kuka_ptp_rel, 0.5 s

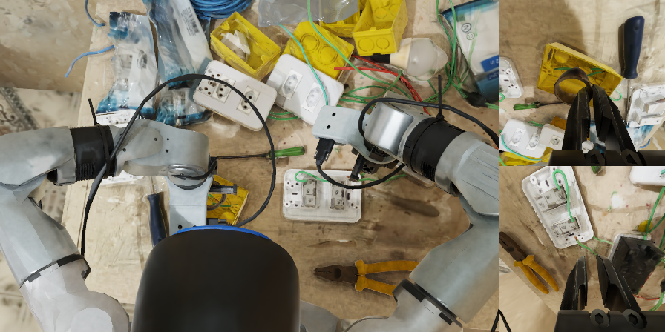R joints -102 -58 109 -2 65 52 35, 280 -170 92, -1 0 -100, 94 -34 -1, 12. L joints -92 54 -97 -17 10 -16 -68, 223 77 76, -1 0 -100, -4 100 0, 4. Camera 17 -15 883, 30 2 -95, 7 -100 0

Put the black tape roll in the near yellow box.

R: GRIP(10.6)
L: PTP_REL {A1 1.82, A2 -1.91, A3 -0.66, A4 2.72, A5 2.05, A6 -0.30, A7 1.57}
L: GRIP(0.0)
